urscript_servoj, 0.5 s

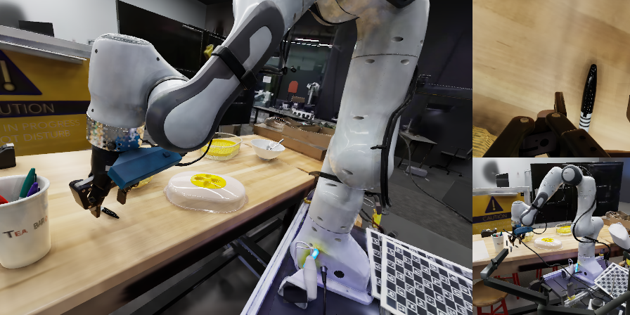R joints 5 5 32 -137 -21 152 49, 438 323 30, 24 3 -97, -9 100 0, 55. Camera 47 514 334, 42 -83 -36, -85 -50 16
servoj([0.0950, 0.0808, 0.5562, -2.3984, -0.3628, 2.6592, 0.8482])
rq_move(93)

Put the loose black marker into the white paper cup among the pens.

servoj([0.0953, 0.1132, 0.5461, -2.4062, -0.4228, 2.6881, 0.8941])
rq_move(103)
